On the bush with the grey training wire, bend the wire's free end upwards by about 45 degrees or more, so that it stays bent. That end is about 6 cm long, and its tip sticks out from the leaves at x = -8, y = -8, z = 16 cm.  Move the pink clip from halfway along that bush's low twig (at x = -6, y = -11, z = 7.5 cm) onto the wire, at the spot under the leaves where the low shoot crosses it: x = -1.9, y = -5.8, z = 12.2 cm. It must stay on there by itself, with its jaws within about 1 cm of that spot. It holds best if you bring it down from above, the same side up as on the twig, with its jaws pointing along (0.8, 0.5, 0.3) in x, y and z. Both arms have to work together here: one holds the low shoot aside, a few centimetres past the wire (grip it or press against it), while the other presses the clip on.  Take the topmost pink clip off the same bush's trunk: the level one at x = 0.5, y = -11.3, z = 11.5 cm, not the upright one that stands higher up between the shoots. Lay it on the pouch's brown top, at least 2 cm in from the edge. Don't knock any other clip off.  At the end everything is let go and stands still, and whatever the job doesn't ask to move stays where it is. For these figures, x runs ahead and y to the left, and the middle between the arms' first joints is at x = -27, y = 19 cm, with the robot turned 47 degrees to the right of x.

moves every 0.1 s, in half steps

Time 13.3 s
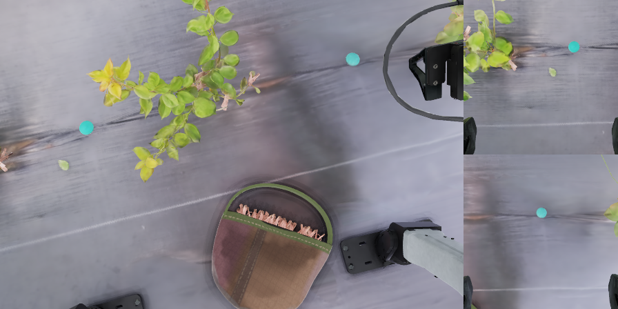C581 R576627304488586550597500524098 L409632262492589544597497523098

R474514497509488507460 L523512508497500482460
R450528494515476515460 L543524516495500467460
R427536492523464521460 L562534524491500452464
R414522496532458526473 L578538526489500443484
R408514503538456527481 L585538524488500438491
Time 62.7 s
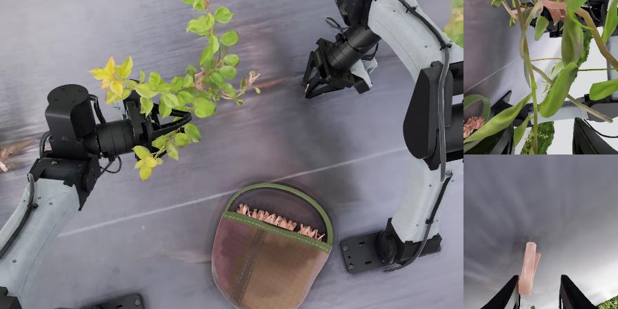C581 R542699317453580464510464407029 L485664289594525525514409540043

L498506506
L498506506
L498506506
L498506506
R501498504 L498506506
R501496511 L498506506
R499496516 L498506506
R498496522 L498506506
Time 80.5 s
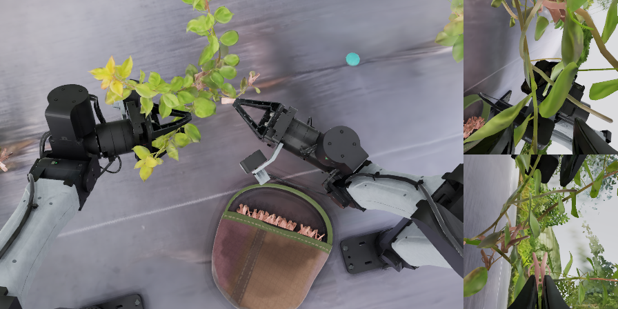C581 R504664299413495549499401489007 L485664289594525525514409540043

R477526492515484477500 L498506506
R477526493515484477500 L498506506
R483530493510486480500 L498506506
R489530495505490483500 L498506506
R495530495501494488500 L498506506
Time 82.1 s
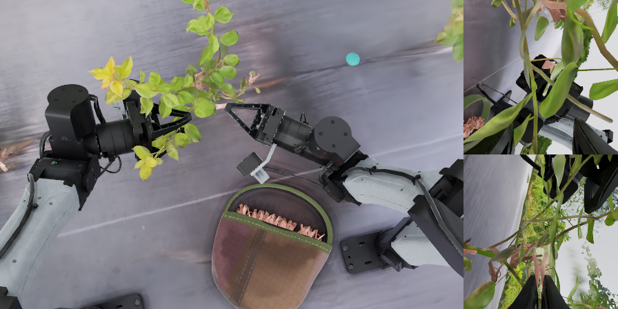C581 R501668298409502541489402480007 L485664289594525525514409540043

L498506506503498503495
L498506508503498503492
L500502508503498503492
L500502508503498503492
L500500508505498504492
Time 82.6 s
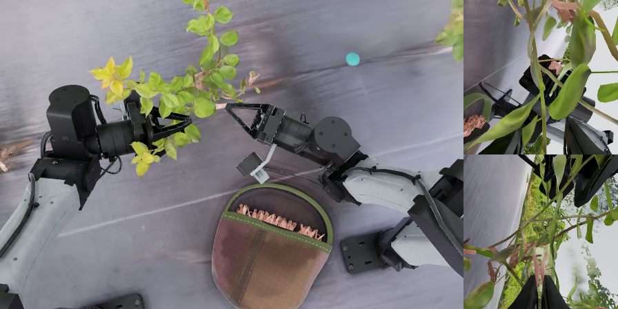C581 R501668298409501541490403480007 L485666288594525524514410542031

L499498510507498504492
L499496510508498502492
L499496510508498502492
L499494510508498502492
L499494510508498502495
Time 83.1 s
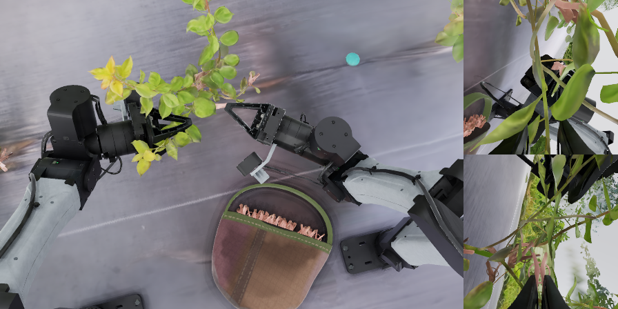C581 R501667298409501541490403480007 L485666288594526524514410542023

L499494510508498502495
L499494510508498502506
L499496510508498502500
L499496510508498502500
L499496510508498502500
L499494510508498502500
L499496510508498502500
L499496510508498502500
L499496510508498502500
L497490512508498502500
L494486513508498502500
L492482514508498502500
L489478516508498502500
R489502501 L489474516508498502500
R480502505 L489470516510498503500
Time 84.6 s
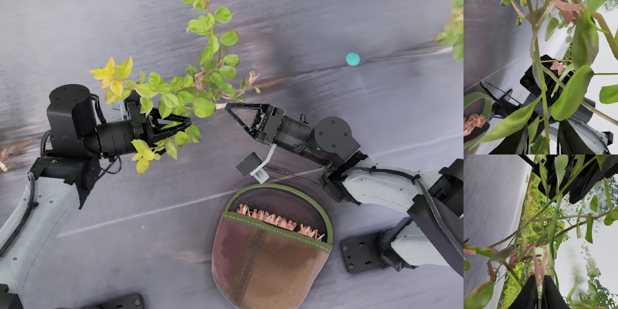C581 R500668298409502541489402480007 L485666288594526524514411543023

R469500506 L489464516510498503500
R464490511 L489462516512500501500
R464486511 L489462516512500501500
R468488510 L492464512514500502500
R473492507 L492464512515500500500
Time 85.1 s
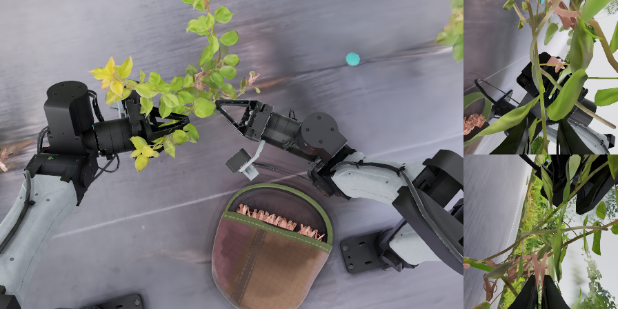C581 R495668299409501541490403480007 L484666289593528524515412545022

R476494506 L494464513515500500500
R475496507 L494464513515500500500
R475498507 L494464513515500500500
R477498506 L495466511515500500500
R484498504 L495466511515500498500
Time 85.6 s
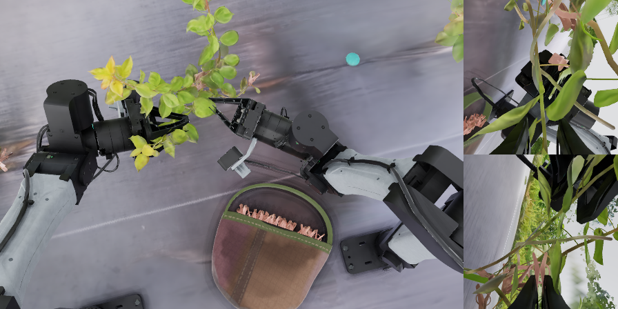C581 R492668300409500541490403479007 L484665289593529524516412546022

R489498503 L495468509515500498500
R491498502 L497468510515500498500
R491500502 L497468510515500498500
R491500502 L497468510515500498500
R491500502 L497470510515500498500
R492500500 L497470510513500497500
R496502501 L497470510513500497500
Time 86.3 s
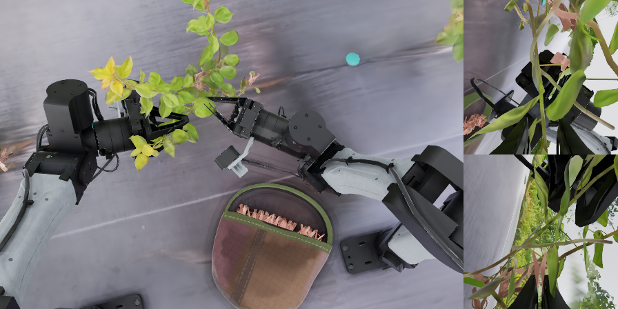C581 R491668301409501541490403480007 L484665289593529524516412545022

L497470510513502497500
L497470510513502497500
L498472508513502497500
L501474504511502497500
L511478499508504494500
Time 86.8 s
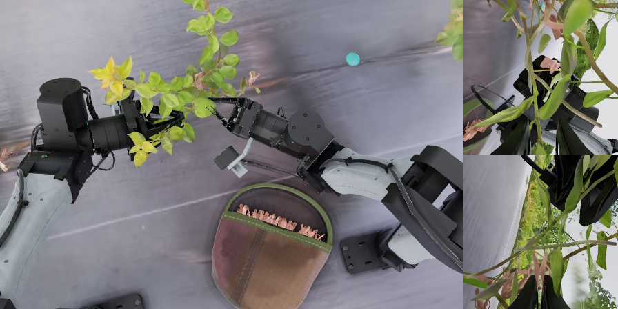C581 R491668301409501541490403480007 L482665291592530527517411543021

L511478497506506493506
L511478497506506493500
R501504496 L511478497506506493500
R503510490 L511478497506506493500
R503518490 L511478497506506493500
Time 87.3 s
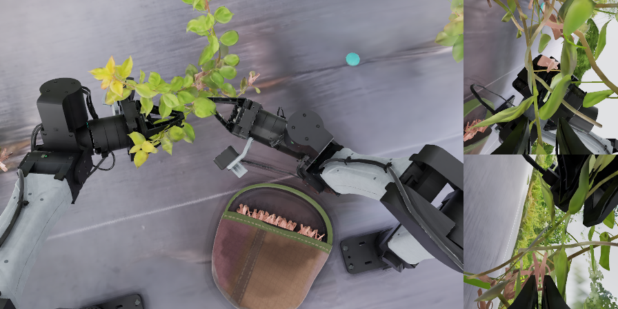C581 R490669301409502541489402481007 L482665291592530527517411543021

R505522491 L511478497506506493500
R507524491 L511478497506506493500
R509524490 L511478497506506493500
R513526491 L511478497506506493500
R513530491 L511478497506506493500
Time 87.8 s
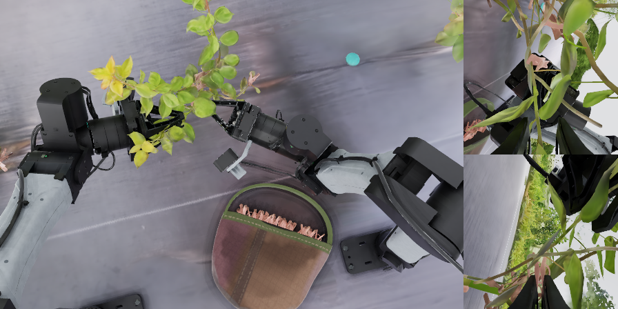C581 R490671300409499541492403479007 L482665291592530527517411543021

R515532492 L511478497506506493500
R514534494495502495500 L511478497506506493500
R508534494495502495500 L511478497506506493500
R502534494495502495500 L511478497506506493500
R502536499495502495500 L511478497506506493500
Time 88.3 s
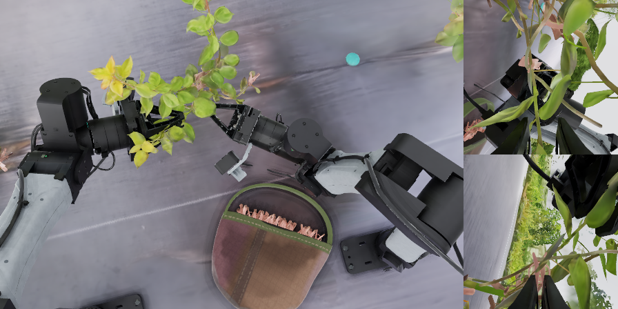C581 R490673299409497540493403478007 L482665291592530527517411543021

R504536501494502492500 L511478497506506493500
R510538501494502492500 L511478497506506493500
R515538500494502490500 L511478497506506493500
R515538498494502490500 L511478497506506493500
R513540491493502490500 L511478497506506493500
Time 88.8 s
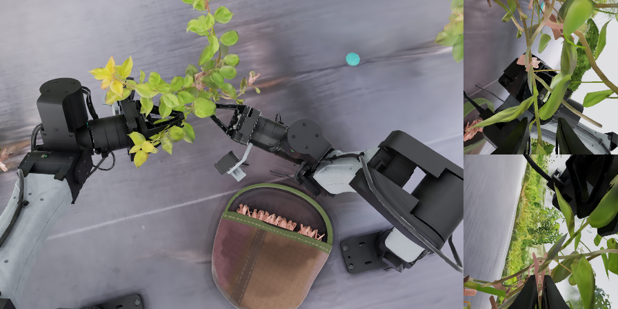C581 R490673299409496541494403477007 L482665291592530527517411543021

R508542494493500490500 L511478497506506493500
R505544495493502490500 L511478497506506493500
R507544498493502490500 L511478497506506493500
R507544498493502488500 L511478497506506493500
R507544498491502487500 L511478497506506493500
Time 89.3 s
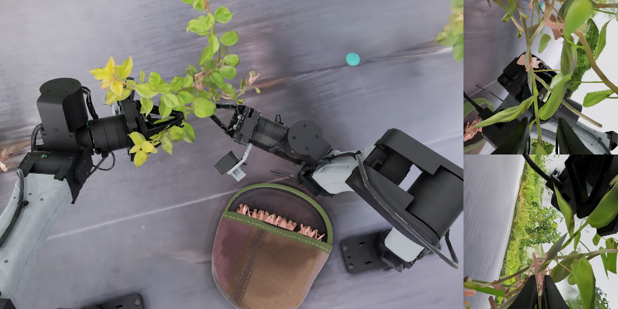C581 R490673299409495540495403476007 L482665291592530527517411543021

R507544498491502487500 L511478497506506493500
R507544498491502487500 L511478497506506493500
R507544498491502487500 L511478497506506493500
R507544498491502487500 L511478497506506493500
R507544498491502487500 L511478497506506493500
R508546500491502487500 L511478497506506493500
R509548505491502487500 L511478497506506493500
R512550503491502487500 L511478497506506493500
R513552499489502487500 L511478497506506493500
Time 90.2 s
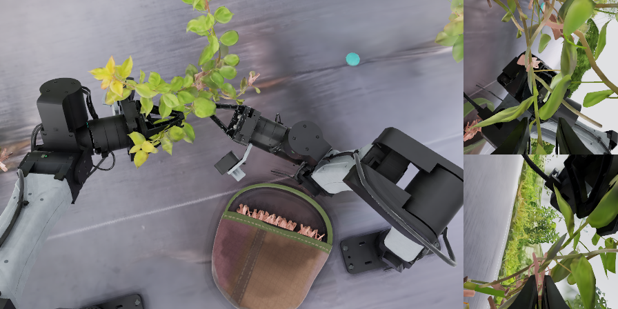C581 R490673299409493540496403476007 L482665291592530527517411543021

R510554494490502485500 L511478497506506493500
R507556491490502485500 L511478497506506493500
R502558492490502485500 L511478497506506493500
R503558497488502484500 L511478497506506493500
R506560500488502484500 L511478497506506493500
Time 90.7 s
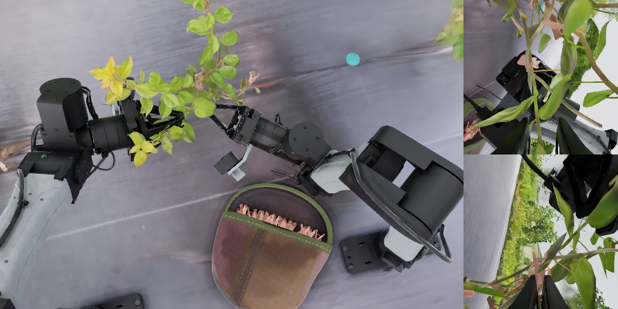C581 R490673299409492540497403475007 L482665291592530527517411543021

R509562505488502482500 L511478497506506493500
R510564501486502482500 L511478497506506493500
R509564496486502482500 L511478497506506493500
R507564496486500482500 L511478497506506493500
R507564496486502482500 L511478497506506493500
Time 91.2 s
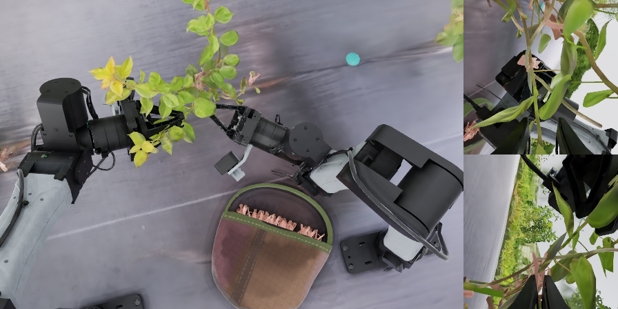C581 R490673299409491540498403474007 L482665291592530527517411543021

R509564498485502481500 L511478497506506493500
R509564496485502481500 L511478497506506493500
R509564498485502479500 L511478497506506493500
R509564498485502481500 L511478497506506493500
R507560498486502482500 L511478497506506493500
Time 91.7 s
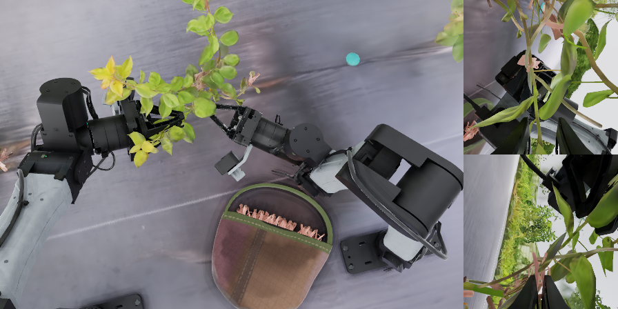C581 R490673299409490540498404474007 L482665291592530527517411543021

R507558496486500482500 L511478497506506493500
R507558496486500482500 L511478497506506493500
R507560496486500482500 L511478497506506493500
R507558496483500479500 L511478497506506493500
R507554498479498478500 L511478497506506493500
R509556498472504475500 L511478497506506493500
R508556500466510474500 L511478497506506493500
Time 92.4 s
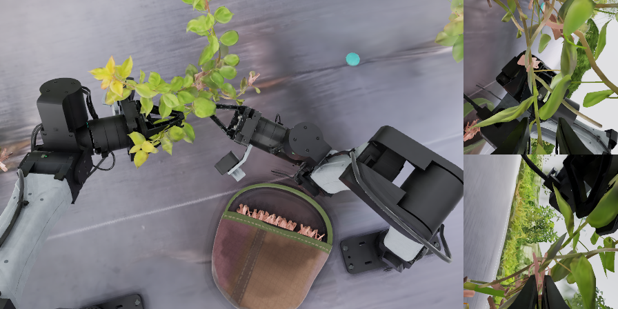C581 R490673299409493541497403476007 L482665291592530527517411543021

R510556503469510483500 L511478497506506493500
R513558506474510495500 L511478497506506493500
R512558503483496495500 L511478497506506493500
R508556500490484493500 L511478497506506493500
R507558498491482474500 L511478497506506493500
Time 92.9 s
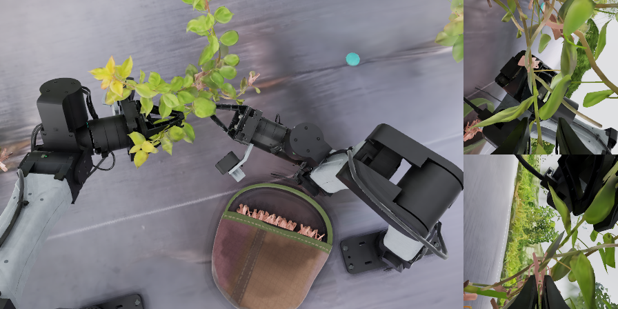C581 R490673299408490539501402479007 L482665291592530527517411543021

R504558495491486460500 L511478497506506493500
R505560495486500461500 L511478497506506493500
R507564498480510467500 L511478497506506493500
R509564498481512478500 L511478497506506493500
R512562501482512482500 L511478497506506493500
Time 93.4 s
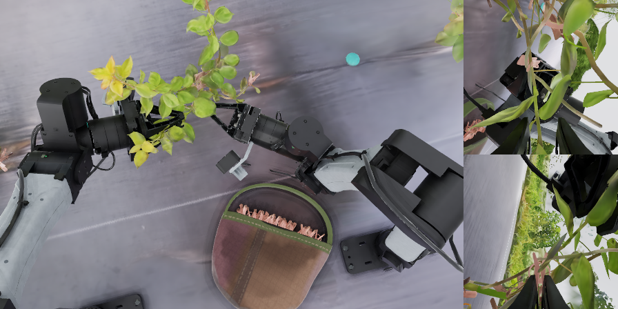C581 R490673299408497538495402479007 L482665291592530527517411543021

R512562503482510482500 L511478497506506493500
R512562503482508482500 L511478497506506493500
R510562503482508482500 L511478497506506493500
R510562501482506482500 L511478497506506493500
R512562503482506482500 L511478497506506493500
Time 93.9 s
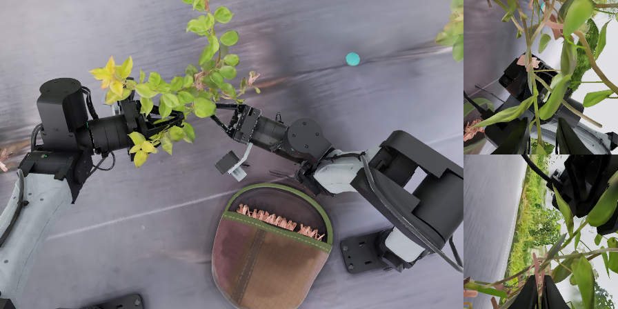C581 R490673299408496540495402479007 L482665291592530527517411543021

R512562503482506482500 L511478497506506493500
R510562501482506482500 L511478497506506493500
R510562501483506481500 L511478497506506493500
R510562503483506481500 L511478497506506493500
R508542502489504488500 L511478497506506493500
R506524502493502494500 L513478497506506493500
R502510501496502499500 L513478497506506493500
R500498500499500502500 L511478497506506493500
R502494501 L511478497506506493500
R504488501 L511478497506506493500
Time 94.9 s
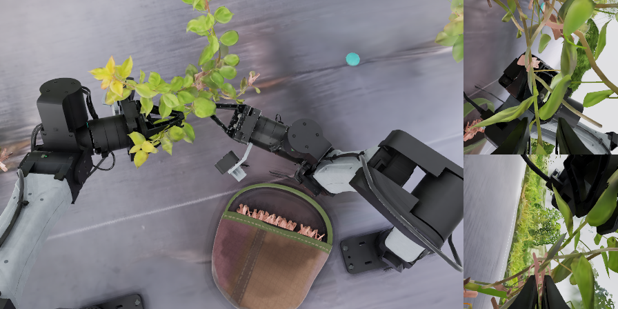C581 R490673299408496540495402480007 L482665291592530527517411543021

R504488501 L511478497506506493500
R502490499 L511478497506506493500
R502490499 L511478497506506493500
R502490499 L511478497506506493500
R502490499 L511478497506506493500
R502490499 L511478497506506493500
R502490499 L511478497506506493500
R502490499 L511478497506506493500
R502490499 L513478497506506493500
R502490499 L513478497506506493500
R501490498 L511478497506506493500
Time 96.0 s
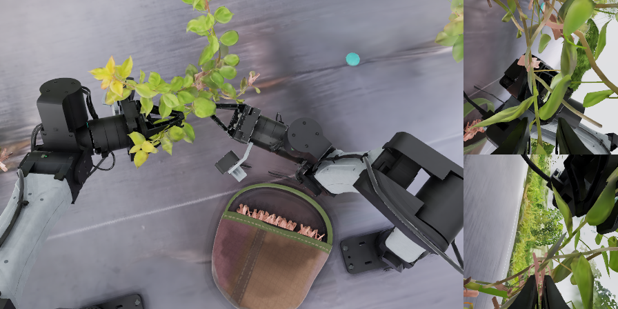C581 R490673299408498540494402481007 L482665291592530527517411543021

R501492498 L511478497506506493500
R501492498 L511478497506506493500
R501492498 L511478497506506493500
R501492498 L511478497506506493500
R501492498 L513478497506506493500
R500492500 L511478497506506493500
R500492500 L511478497506506493500
R500492500 L511478497506506493500
R502492501 L511478497506506493500
R502492501 L513478497506506493500
R502494501 L511478497506506493500
R500494500 L511478497506506493500
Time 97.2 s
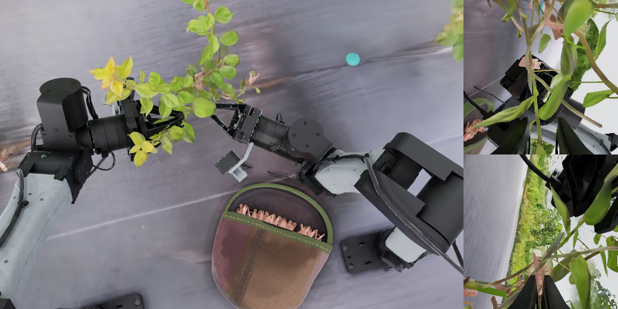C581 R491673299408497540495402481007 L482665291592530527517411543021

R500494500 L511478497506506493500
L511478497506506493500
L511478497506506493500
R501498502 L513478497506506493500
R505498505 L513478497506506493500
R506500508 L511478497506506493500
R507502510 L511478497506506493500
R507502510 L511478497506506493500
R507500510 L511478497506506493500
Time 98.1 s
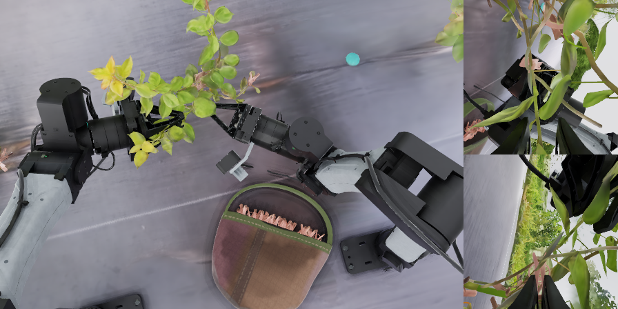C581 R491673299408497539495402481007 L482665291592530527517411543021

R507502510 L511478497506506493500
R507500510 L511478497506506493500
R507500510 L511478497506506493500
R507502510 L511478497506506493500
R507502510 L513478497506506493500
R507502510 L513478497506506493500
R501508504 L511478497506506493500
R496514501 L511478497506506493500
R496524499497504497500 L511478497506506493500
R498532499492506492500 L513478497506506493500
R501536502491506489500 L511478497506506493500
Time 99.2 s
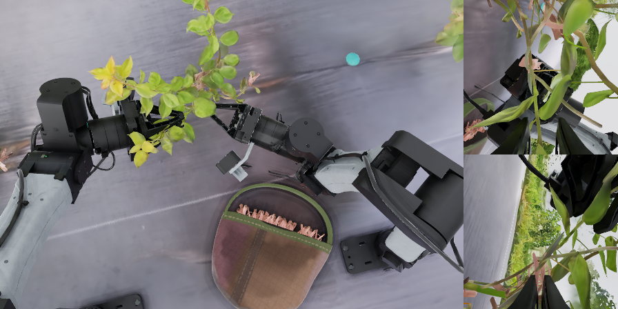C581 R490673299408496539496402480007 L482665291592530527517411543021

R501542502489506487500 L511478497506506493500
R502548501486506484500 L511478497506506493500
R504552499485506481500 L511478497506506493500
R504556499483506479500 L513480497506506493500
R506560500485506479500 L511478497506506493500
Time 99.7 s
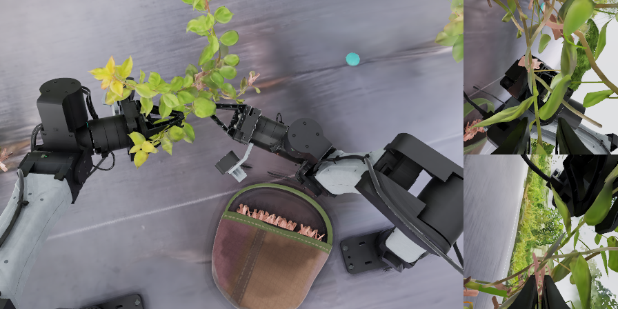C581 R490673299408498540494402482007 L482665291592530527517411543021

R506566502485506481500 L511478497506506493500
R506564502486504482500 L511478497506506493500
R504564499486504482500 L513478497506506493500
R504564499486504482500 L511478497506506493500
R504564499486504482500 L511478497506506493500
R504564499486504482500 L513478497506506493500
R504564499486504482500 L513478497506506493500
R504562499486504482500 L511478497506506493500
R506562500486502482500 L511478497506506493500
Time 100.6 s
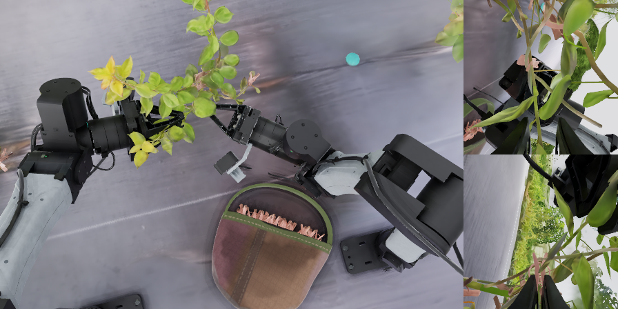C581 R490673299409498542494402482007 L482665291592530527517411543021

R505556497488500484500 L511478497506506493500
R505554497488500484500 L511478497506506493500
R505552497488500484500 L513478497506506493500
R507550498488500484500 L513478497506506493500
R507550498488500484500 L511478497506506493500
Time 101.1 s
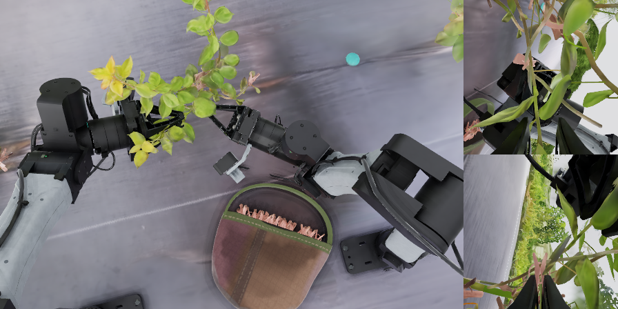C581 R490674299409499542493402482007 L482665291592530527517411543021

R502526499494500492534 L511478497506506493500
R500502500500500500534 L511478497506506493500
R498494501501500502522 L511478497506506493500
R493472504508500508500 L511478497506506493500
R493472504508500508500 L513478497506506493500
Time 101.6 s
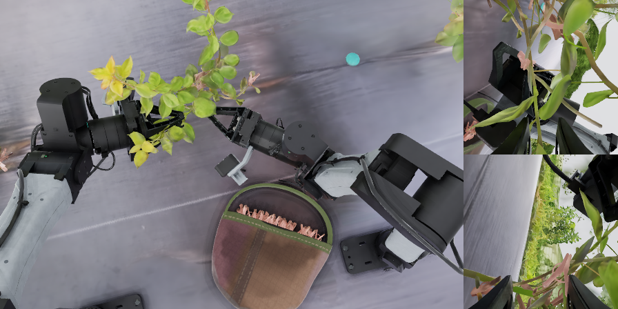C581 R491678298410505542489402486040 L482665291592530527517411543021

R493472504508500508500 L511478497506506493500
R504472501508500508500 L511478497506506493500
R511472497508500508500 L511478497506506493500
R521472491506498508500 L511478497506506493500
R528470489506498508500 L511478497506506493500
R539458488505490505500 L511478497506506493500
R542436485507478506500 L513478497506506493500
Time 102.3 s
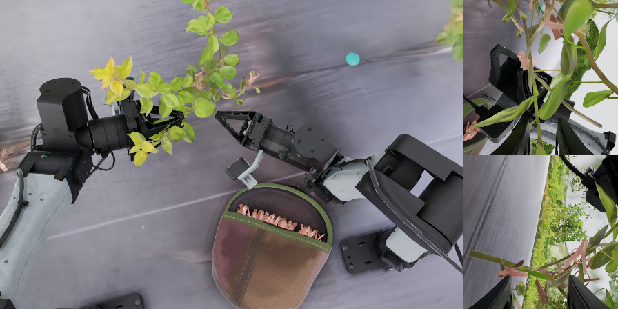C581 R498681297410509543485402489040 L482665291592530527517411543021

R552418486509466505500 L511478497506506493500
R555422482508456502500 L511478497506506493500
R536446477504460499500 L511478497506506493500
R525462470501458498500 L514482496506506493500
R519468470501458498500 L514484496506506493500
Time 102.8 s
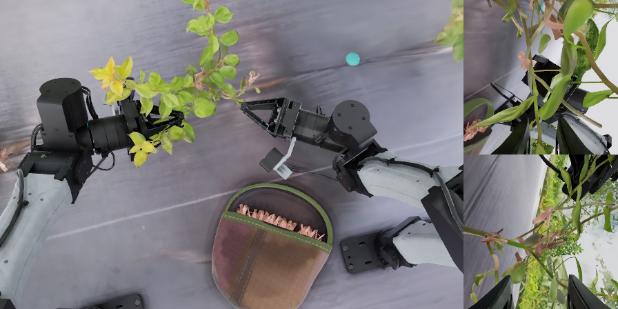C581 R509674298405510530486402489040 L482665291592530527517411543021

R521456479504462501500 L516484496506506493500
R520442489509466505500 L516486494506506493500
R513442485511468505500 L516488494506506493500
R505450483511474505500 L519492493506506493500
R499458483509480507500 L521496493506506493500
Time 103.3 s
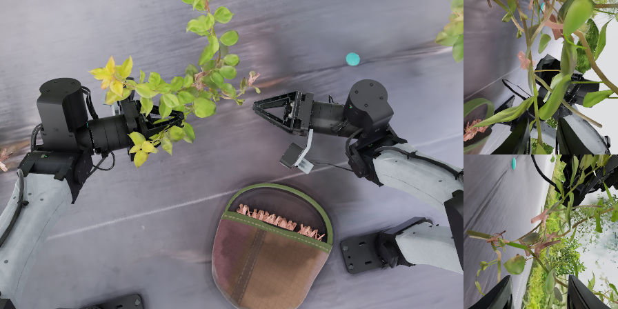C581 R514671298402512518486402490040 L482665291592530527517411543021

R494460486510486507500 L523500492506506493500
R494458492512490508500 L524504490506506493500
R495456496512492508500 L526510489506506493500
R495456496512492508500 L528514489504506495500
R494460498512492508500 L526512489504506495500
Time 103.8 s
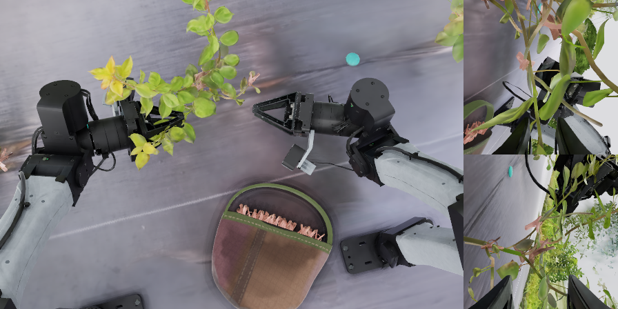C581 R513669297402511514488402487040 L482665291592529528516410541020

R496472499509496505500 L524512490501506496500
R498488499 L524512490501506496500
R500496500 L524512490499506496500
L524512490499506496500
L524512490499506496500
L524512490499506496500
L524512490499506496500
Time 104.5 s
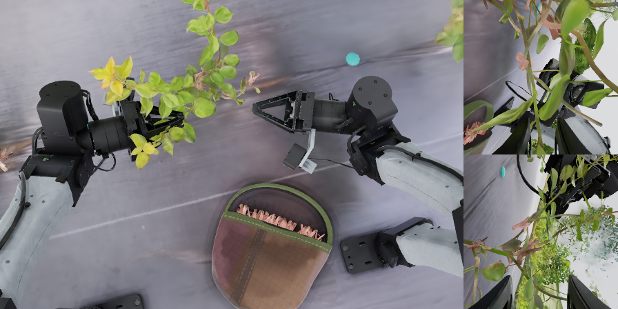C581 R513666296401509513489402485040 L482665291592528528516410540020

L524512490499506496514
L524512490499506496511
L523520486495506496506
L522536479484504498500
L522538479484504499500
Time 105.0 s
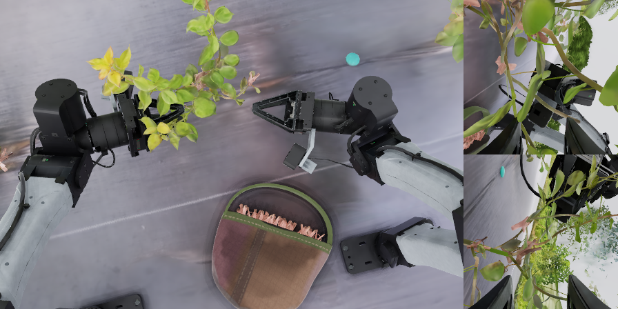C581 R513666296401509513489402484040 L482661292592525530514407534032

L521538479484504499500
L521538479485504500500
L521538479485504500500
L491534473485506500500
L463528469485506500500
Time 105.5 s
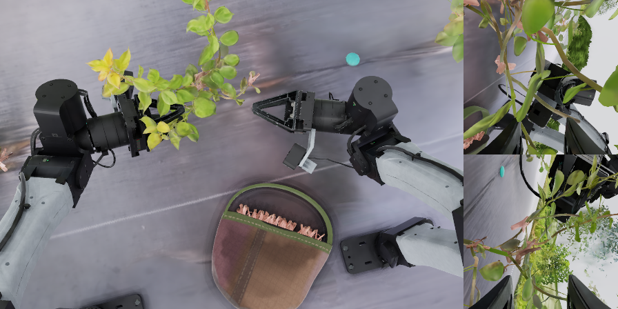C581 R513666296401508513490402484040 L482661292592524530514406532032

L438524462484506499500
L500500500500500500500
L500500500500500500500
L525506499
L524510496
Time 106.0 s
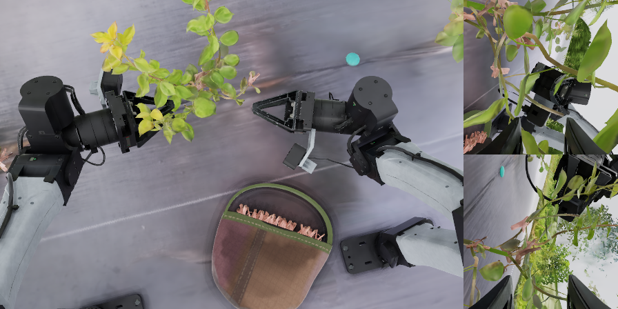C581 R513666296401508513490402484040 L478659294592524532515405529032

L523510494
L521512493
L519514491
L519516491
L517516490
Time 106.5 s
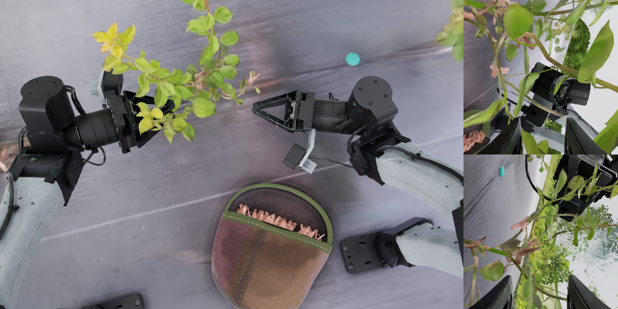C581 R513666296401508513490402484040 L479659294592524532514406530033

L516518488
L516520488
L516520486
L515522485
L515524483
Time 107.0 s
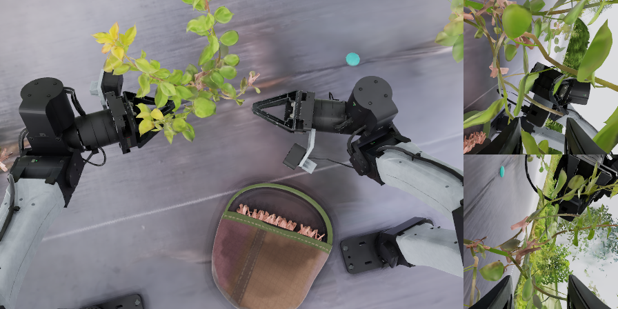C581 R513666296401508513490402484040 L479659294592523532514405528033

L515524485
L515524485
L515524485496504501500
L515524485496504501500
L513528485496504501511
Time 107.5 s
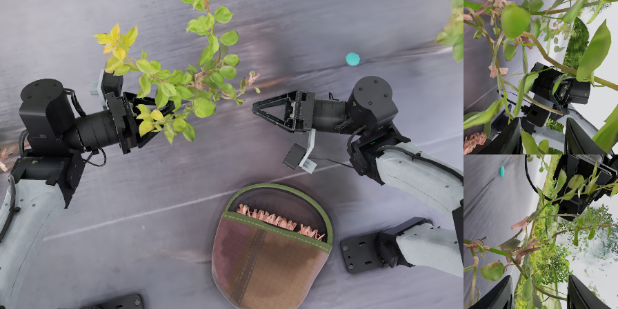C581 R513666296401508513490402484040 L479658294592522533514404526035

L509534484494504500511
L507542483489502501507
L504556480483502501500
L502562480481502501500
L500564479481502501500
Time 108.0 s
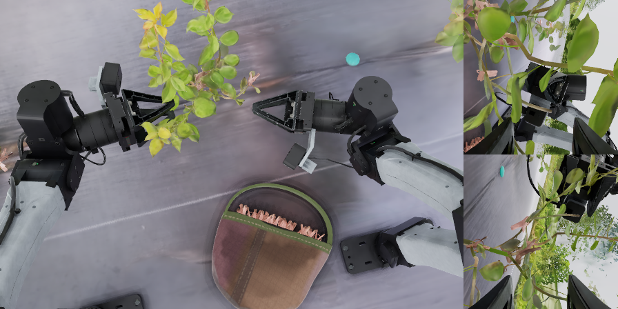C581 R513666296401508513490402484040 L479656294592519533513403518043

L498570479477500502500
L497578474472500503500
L497584472468500503500
L494588469464500502500
L491594466460500503500
